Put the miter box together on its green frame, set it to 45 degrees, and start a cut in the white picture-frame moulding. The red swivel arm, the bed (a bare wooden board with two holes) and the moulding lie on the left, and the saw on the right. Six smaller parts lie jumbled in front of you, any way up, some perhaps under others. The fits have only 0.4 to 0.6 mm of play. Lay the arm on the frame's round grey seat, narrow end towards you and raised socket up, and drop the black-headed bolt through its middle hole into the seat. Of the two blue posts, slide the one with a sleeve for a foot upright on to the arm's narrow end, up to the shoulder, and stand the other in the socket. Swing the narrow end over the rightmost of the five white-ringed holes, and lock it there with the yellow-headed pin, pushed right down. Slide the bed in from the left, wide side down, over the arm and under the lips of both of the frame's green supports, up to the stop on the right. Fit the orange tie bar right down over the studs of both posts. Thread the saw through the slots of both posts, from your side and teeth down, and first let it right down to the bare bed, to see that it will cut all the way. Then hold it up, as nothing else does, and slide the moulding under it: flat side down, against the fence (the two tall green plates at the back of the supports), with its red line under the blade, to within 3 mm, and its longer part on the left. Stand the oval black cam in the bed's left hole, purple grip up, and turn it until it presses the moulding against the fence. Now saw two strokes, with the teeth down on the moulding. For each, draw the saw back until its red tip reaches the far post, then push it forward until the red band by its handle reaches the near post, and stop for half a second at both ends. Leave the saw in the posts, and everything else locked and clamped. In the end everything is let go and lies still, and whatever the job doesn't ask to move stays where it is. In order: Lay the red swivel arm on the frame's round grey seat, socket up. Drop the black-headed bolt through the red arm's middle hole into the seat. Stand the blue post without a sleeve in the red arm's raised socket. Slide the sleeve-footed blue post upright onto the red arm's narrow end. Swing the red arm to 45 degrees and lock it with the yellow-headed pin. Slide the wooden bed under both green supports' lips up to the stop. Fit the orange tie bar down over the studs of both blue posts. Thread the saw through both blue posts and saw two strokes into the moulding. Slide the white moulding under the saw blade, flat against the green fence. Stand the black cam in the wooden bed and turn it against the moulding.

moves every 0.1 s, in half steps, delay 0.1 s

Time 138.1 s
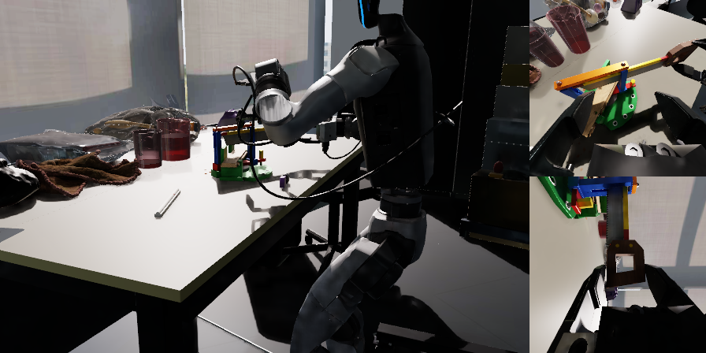C515 R522552579402500520500400500052e603533586 L498548547476558578596501529081e511534472

R502500505
R502500505
R502500505
R502500505
R503502504
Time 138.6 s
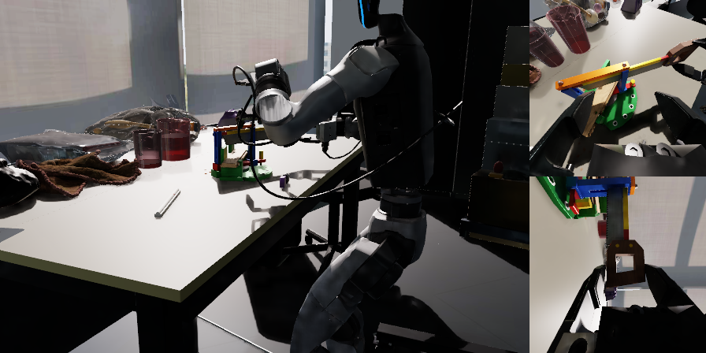C515 R522552580402500520500400500052e603533586 L498548547476558578596501529081e511534472

hold
hold
hold
hold
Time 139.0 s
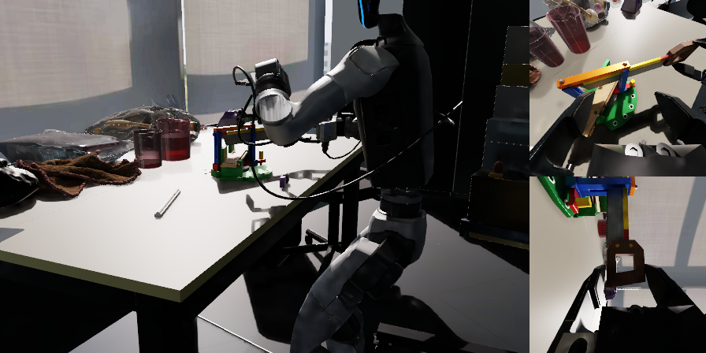C515 R523552580402500521500400499052e603533586 L498548547476558578596501529081e511534472

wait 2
R501502503
R500504504
R498504504
R498504504
R497502501
hold
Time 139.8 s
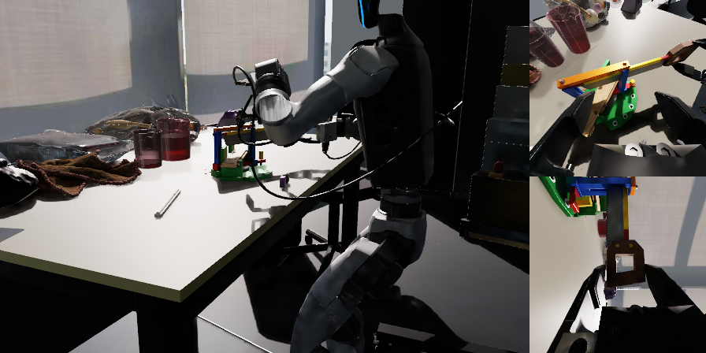C515 R523552580402499520500400499052e603533586 L498548547476558578596501529081e511534472

R496502500
R496502498
R495502497
R495502497
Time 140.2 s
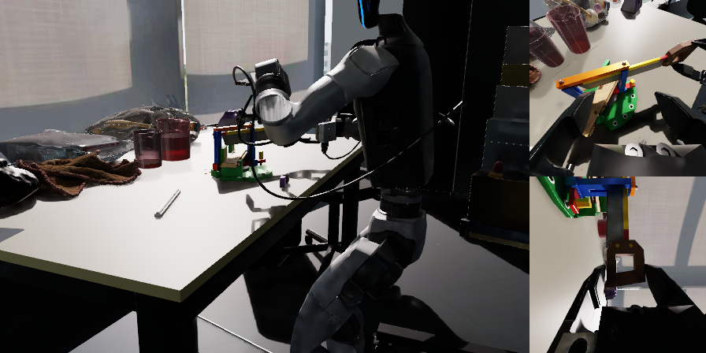C515 R522552580402500521500400500052e603534586 L498548547476558578596501529081e511534472

R491500496
R488500492
R489500495
R495502497
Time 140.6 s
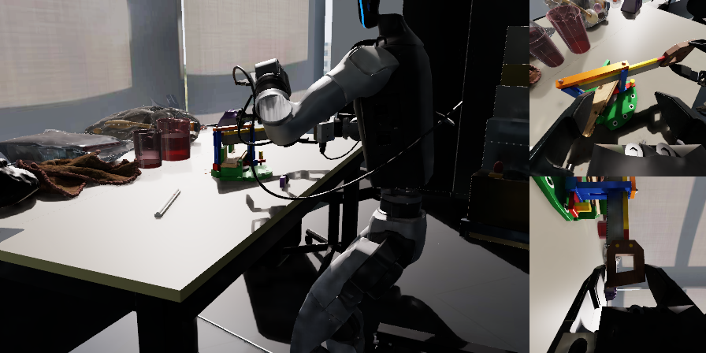C515 R520552578402500521500400500052e602535586 L498548547476558578596501529081e511534472

hold
hold
hold
L478516464500516500483
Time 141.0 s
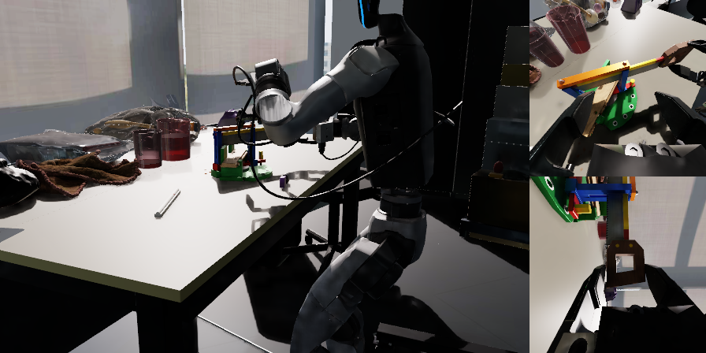C515 R520552578402500521500400500052e601535586 L498548547476558578596501529081e512533469

L457532429500530500483
L432536403502534505460
L436528410505542507460
L442530419504540506461
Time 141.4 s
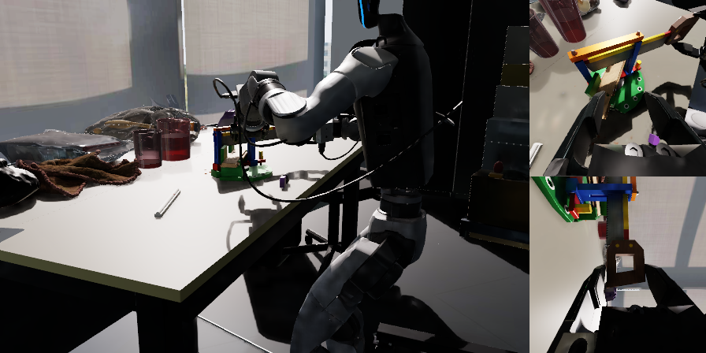C515 R520552578402500521500400500052e601535586 L489556531496557582600497507026e516530459

L448538425502538505480
L460542446500528504493
L470546462498522504500
L487542496499514502500
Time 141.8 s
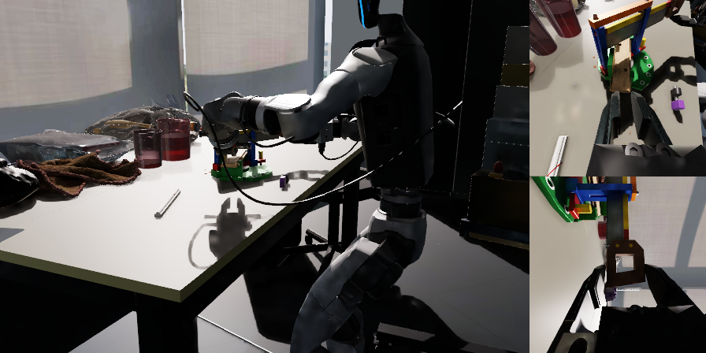C515 R520552578402500521500400500052e601535586 L483562523508556582600499491013e517530458

L494542513498506504500
L500528518
L500512513
L498502513
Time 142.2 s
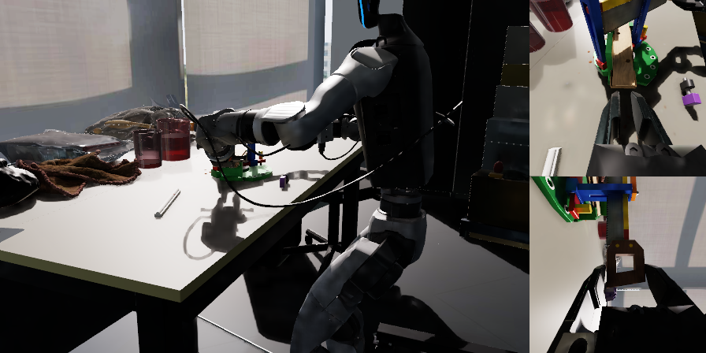C515 R520552578402500521500400500052e601535586 L483567526509557582599500488013e516533461

L500500513
L502500510
L500500504
L498498495
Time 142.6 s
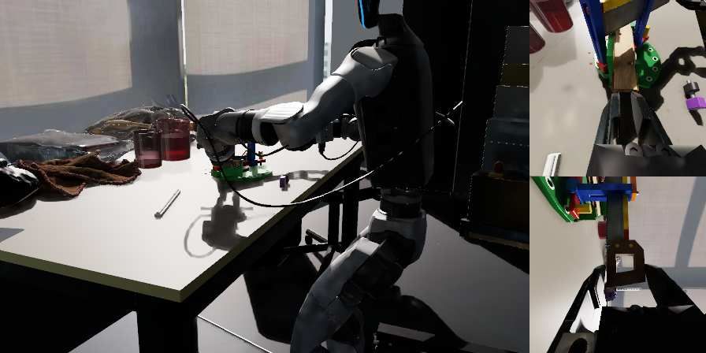C515 R520552578402500521500400499052e601535586 L483568527509557582599500489013e515533462

L498498486
L497498487
L496496491
L496494496
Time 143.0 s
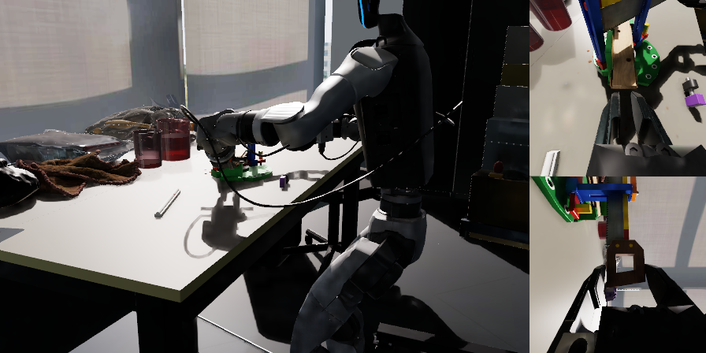C515 R520552578402500521500400499052e601535586 L483568526510557581599500488013e516533461

L496494496
L496494496
L496494496
L496496498
L500498500
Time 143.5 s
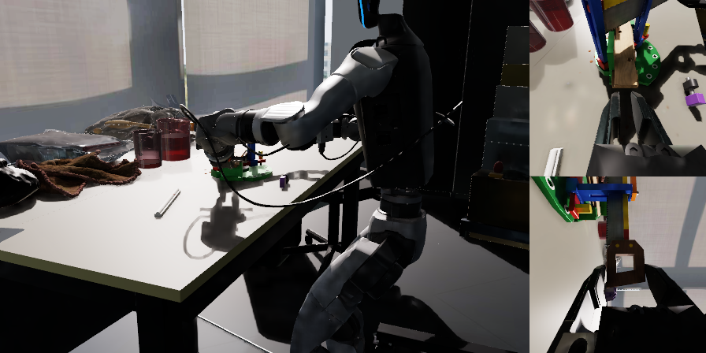C515 R520552578402500521500400499052e601536586 L482567526509557582599501489013e516533461

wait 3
R495500497
R489500495498498499490
R484502492
R483502489
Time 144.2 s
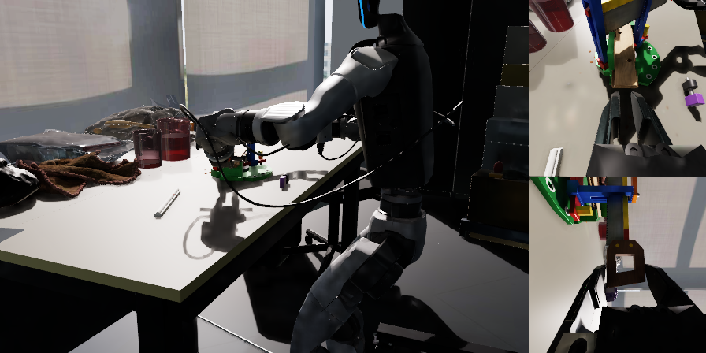C515 R518552577402501520499400501052e599537585 L482567526509557582599501488013e516533461

R477508484
R472510479
R474518480
R479526483504500497490
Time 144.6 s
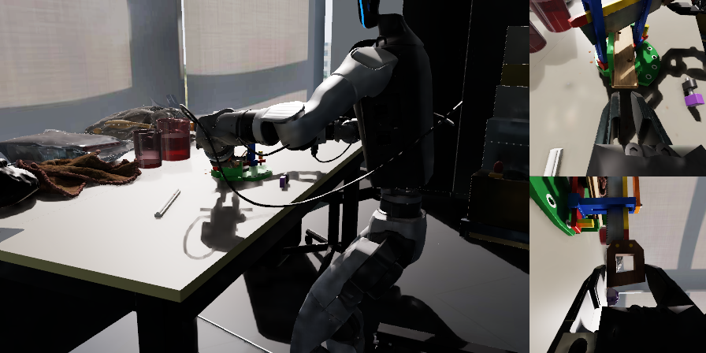C515 R513555574402501519499400501052e595541584 L483567526509557582599501488013e516533461

R489524490
R496518496
R498508499
R500504500
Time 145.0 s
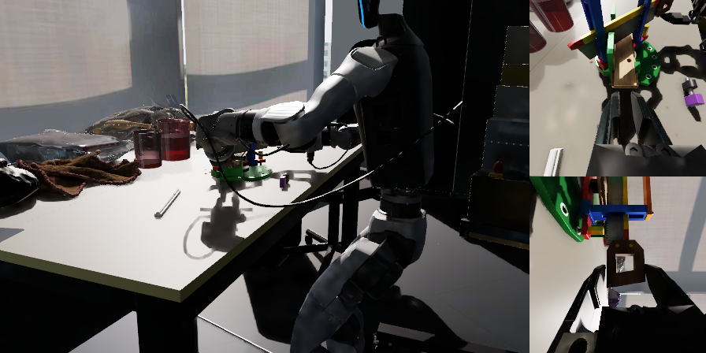C515 R512557573402501519499400499052e593543582 L483567526509557582599501488013e516533461

R500504500
hold
R500504500
R500504500
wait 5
R501492503499500502490 L475500474492492498500
R501482503 L452500449486486497500
R501472503 L427502427476474495511
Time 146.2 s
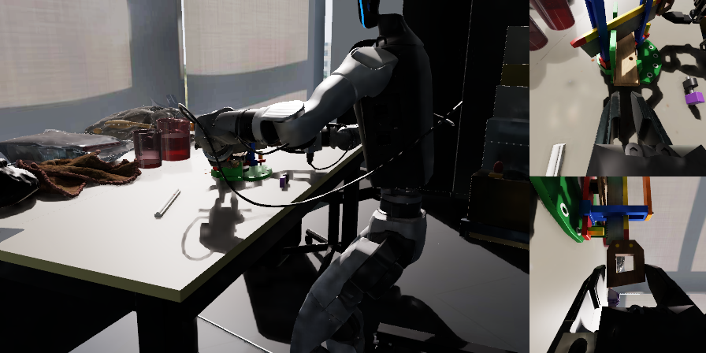C515 R512557573402501519499400500052e593543583 L479567522507560580600500492013e515531461

R499464502 L419506421468468493511
R497468501501500507490 L419510412461462489527
R498472499503498508490 L423516403457458487522
R497478501503500508490 L433518393456456489532
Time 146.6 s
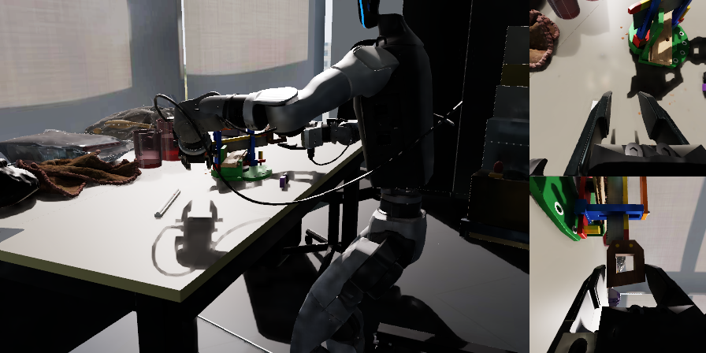C515 R512555573402504520497400501052e593542584 L464566509494573568599496513044e511525463

R498480499501500507490 L441518385454456488522
R498480499501500507490 L455518381454456488517
R496480498503498508490 L464518379454456488507
R498484499501498507490 L482528388459462488500
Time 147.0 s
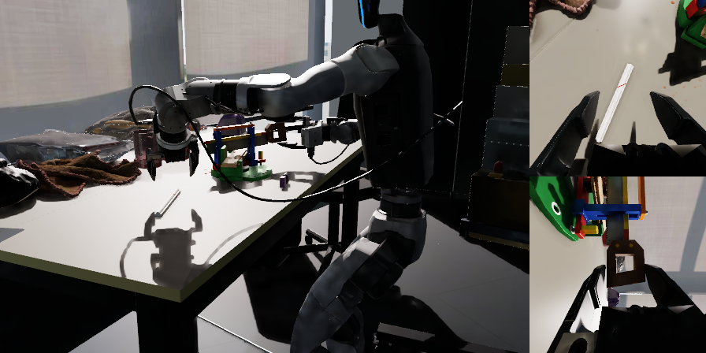C515 R512554573402502519498400501052e593542584 L455567491484588546592497538071e508521467

R499490502 L489534396462464490500
R499494502 L497528434475480492500
L499516466486490497500
L501508485492498498500
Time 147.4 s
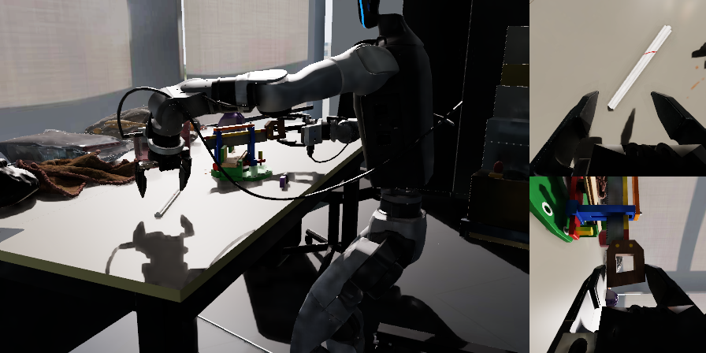C515 R512553573402500519500400500052e593542584 L453570479482593531585499552071e507519468

L503504490494500499500
L500502491
L501504494
L501504494
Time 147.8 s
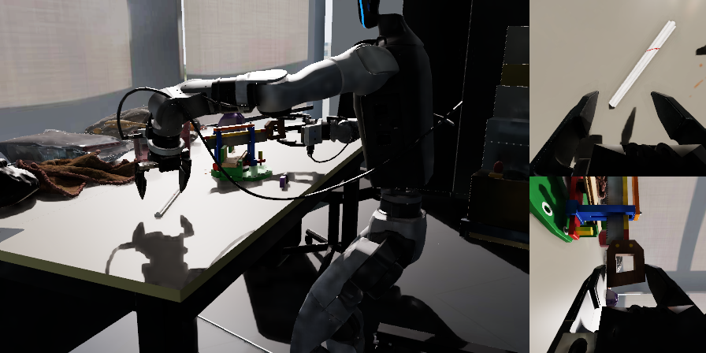C515 R512553573402500519500400501052e593541584 L454571479482594529585500552071e507519468

L500502496
hold
hold
hold
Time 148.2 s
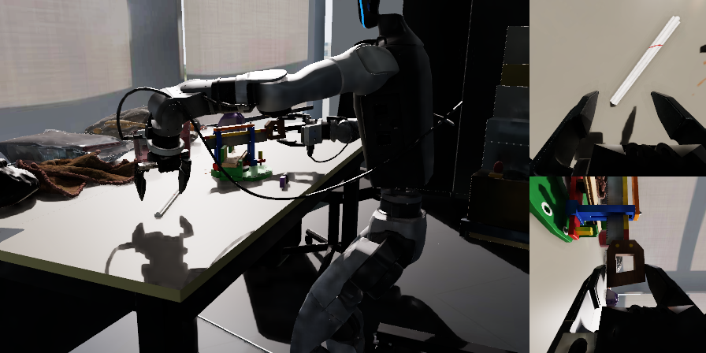C515 R512553573402500519500400501052e593541584 L454571478482594528585501552071e507519469

hold
L500516504500502500488
L499530506500502500488
L497536505500500500494
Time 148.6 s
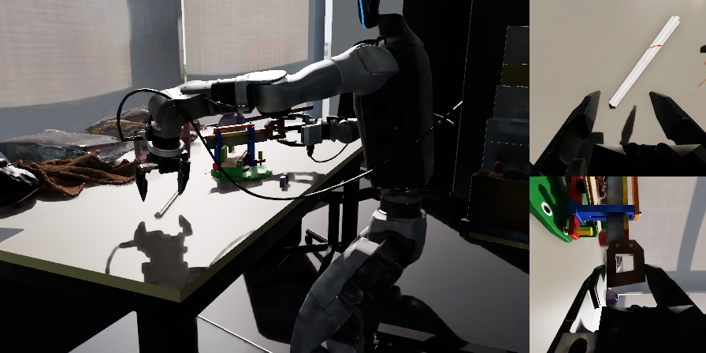C515 R512553573402500519500400501052e593541584 L454574480483594529586500551060e506521471

L496534498
L497522496497498501493
L499512493497500501493
L531502500510504507487
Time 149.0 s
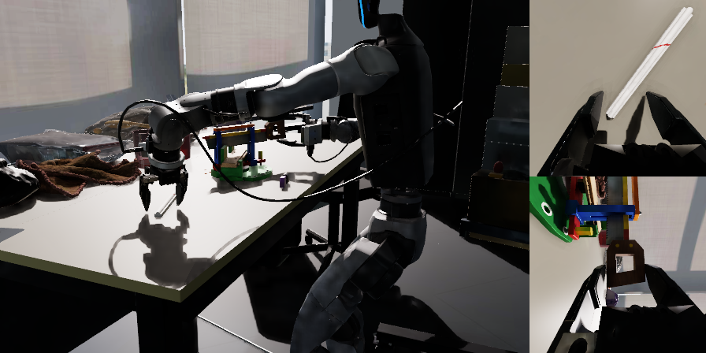C515 R512553573402500519500400501052e593541584 L453578479481594528586502552051e509522467

L563500505520506514490
L580494533536512518489
L575494556547514517494
L559496552557522520494
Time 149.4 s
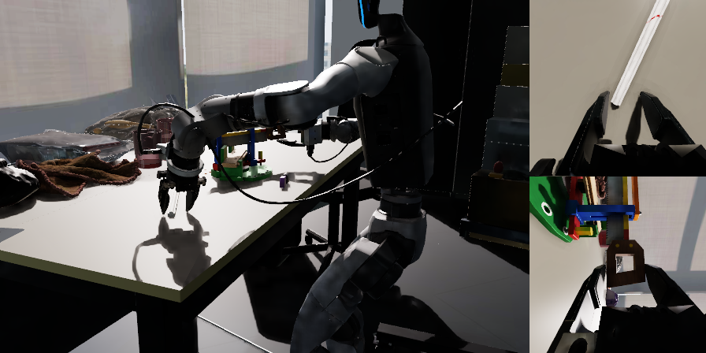C515 R512553573402500519500400501052e593541584 L465578478472585544588505547037e519525453

L548494542561528522500
L528496525540520513500
L513496509520508505500
L504498500
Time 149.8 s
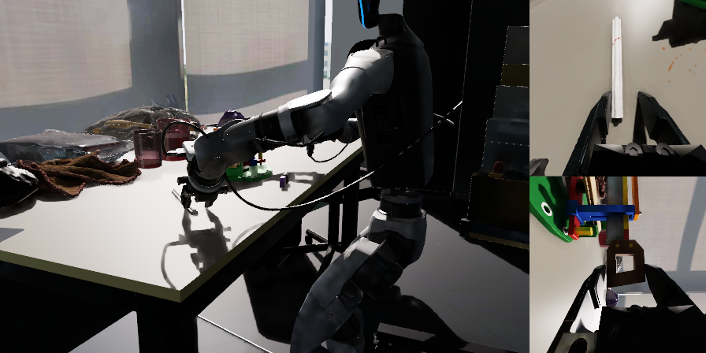C515 R512553573402500519500400501052e593541584 L469578483472572564593503537034e525527448

L502498496
L502498496
L502498496
hold
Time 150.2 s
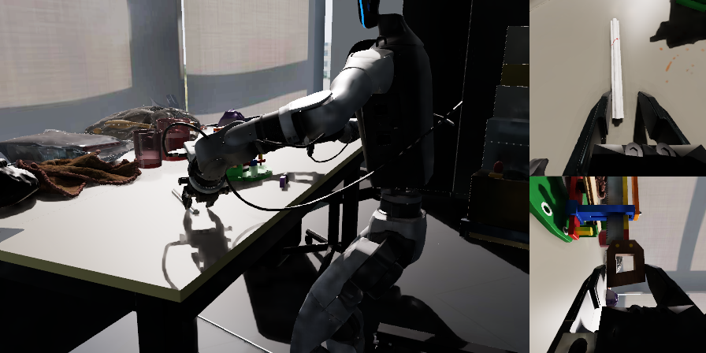C515 R512553573402500519500400501052e593541584 L470578483472572564593502538034e526527448

hold
hold
hold
hold
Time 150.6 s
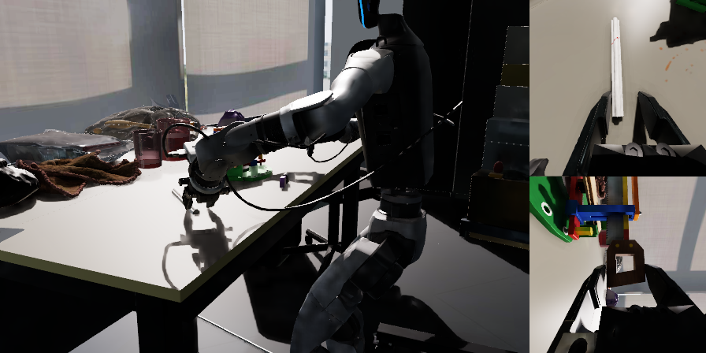C515 R512553573402500519500400501052e593541584 L470578483472571564592501539034e525528448

L487500500500496500500
L477500502502492501500
L480502499499494502492
L494506495496498500492
L500506496496500500495
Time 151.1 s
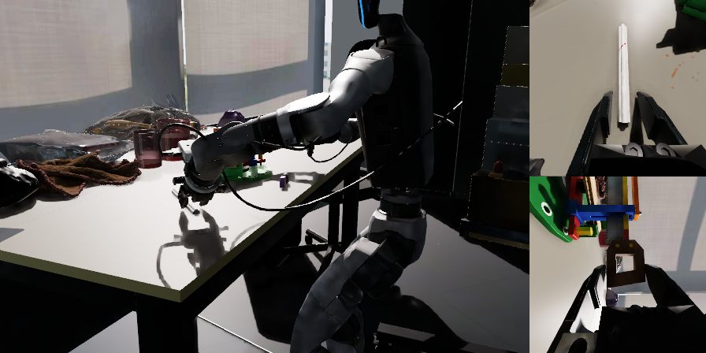C515 R512553573402500519500400501052e593541584 L467577483470570564591501541027e525528449

hold
hold
hold
L500502500498500499474
L500500500500500500474
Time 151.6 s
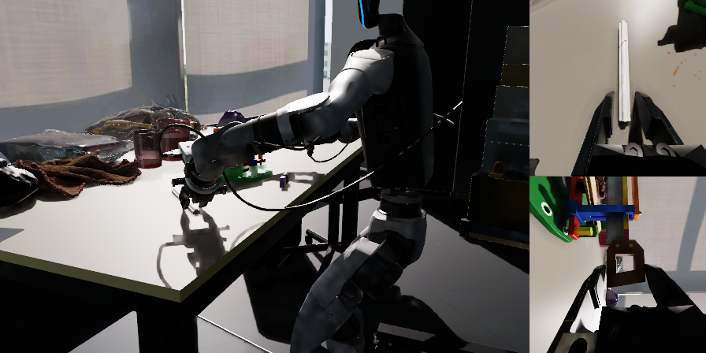C515 R512553573402500519500400501052e593541584 L467578483470571564591501541013e525528449

L500500500500500500488
L501500498500500500488
L501500498500500500488
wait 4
L504472502500506500490
L507444504500512500490
L519426521502530501490
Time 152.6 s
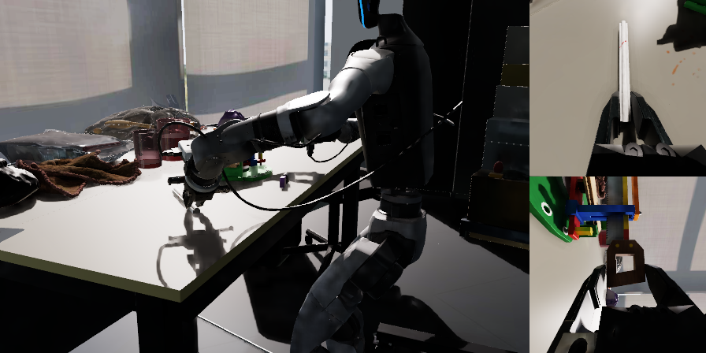C515 R512553573402500519500400501052e593541584 L468573482474572564593502537013e524525448

L525422535504546500490
L536434554504556502490
L540450563499558502490
L546474579498552499490
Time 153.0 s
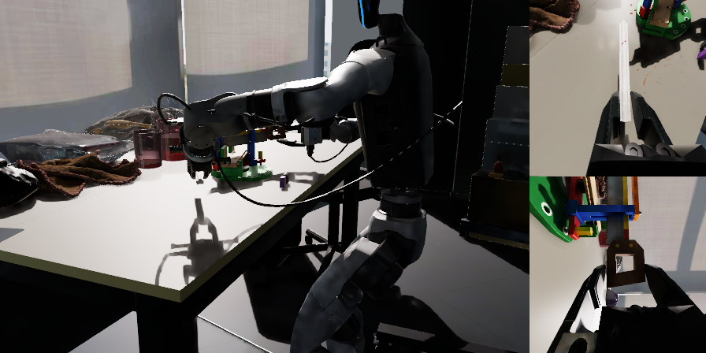C515 R512553573402500519500400501052e593541584 L473562490492571570599502510013e521522449

L544484596498548499490
L535506600499530497490
L523516597498514499490
L513520576
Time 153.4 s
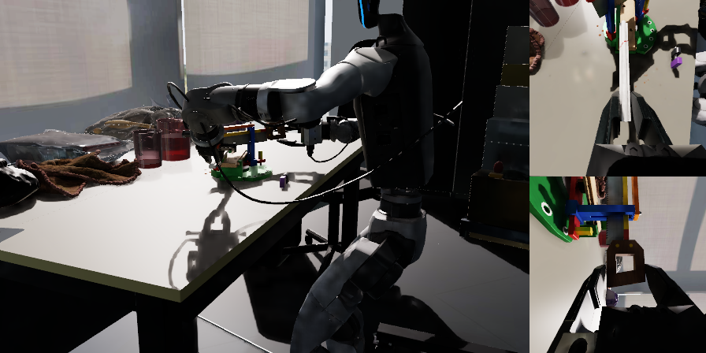C515 R512553573402500519500400501052e593541584 L479561507507571570599501489013e517523454

L510516561
L504510536
L501502521
L499496511
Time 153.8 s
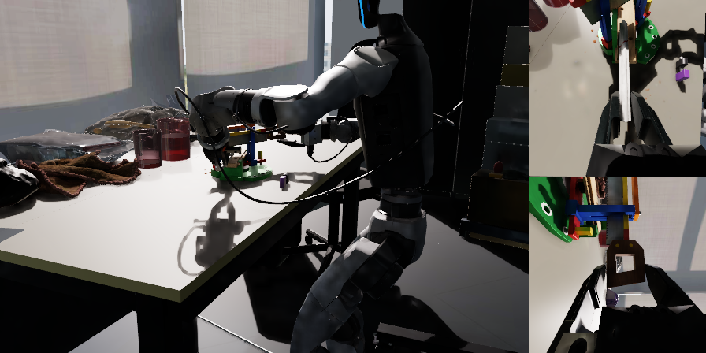C515 R512553573402500519500400501052e593541584 L480564514507571570599500489013e515525457

L499494511
L499492511
L499492511
L499494506
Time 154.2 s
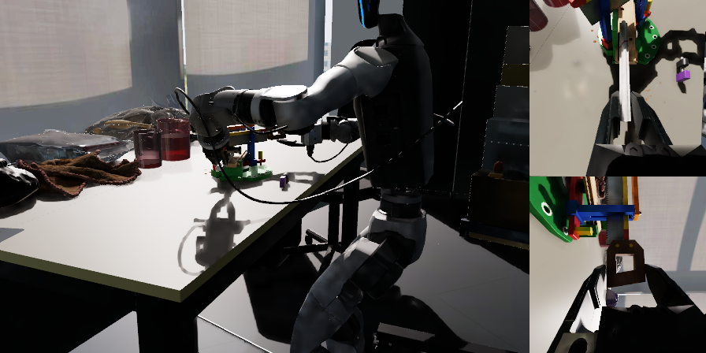C515 R512553573402500519500400501052e593541584 L480564515507571570599501489013e515525457

L500496504
hold
hold
hold
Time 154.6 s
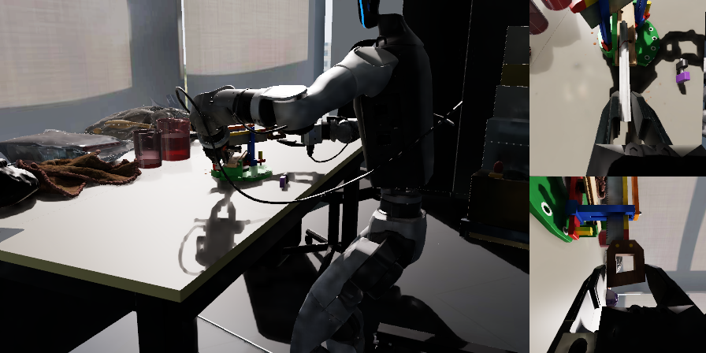C515 R512553573402500519500400501052e593541584 L480563515507571570599501488013e515526458

hold
L501504521
L502508541
L505510552
L506512550
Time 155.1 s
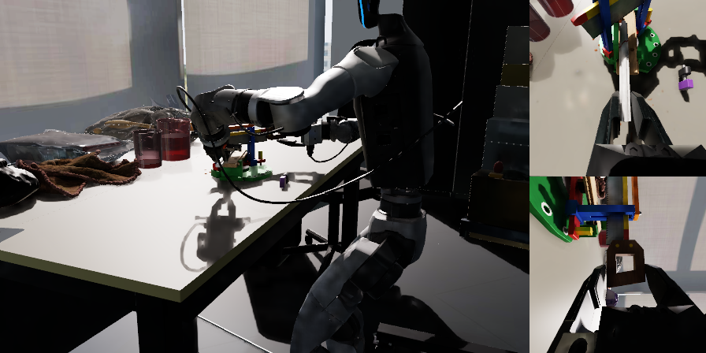C515 R512553573402500519500400501052e593541584 L480563521507570571599502488013e513527460

L505510547
L504510547
L501510534
L498510521
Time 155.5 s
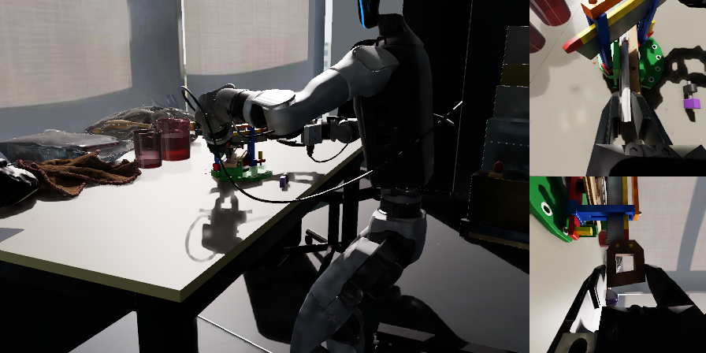C515 R512553573402500519500400501052e593541584 L481564531508570571599501488013e511529466

L495510506
L496510503
L496508500497500501514
L496504500499500502510
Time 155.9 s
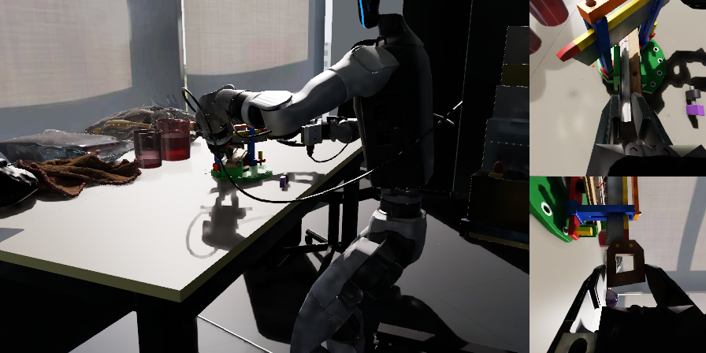C515 R512553573402500519500400501052e593541584 L481565532508571570599501488019e510529467

L498502499499500502507
hold
hold
hold
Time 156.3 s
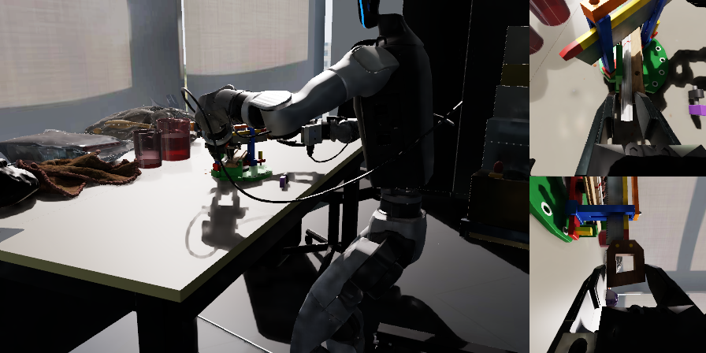C515 R512553573402500519500400501052e593541584 L481565532507571570599501488023e510529468

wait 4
L501502498500500500477
L501502498500500500477
L498498499500498500487
L498494499500498500488
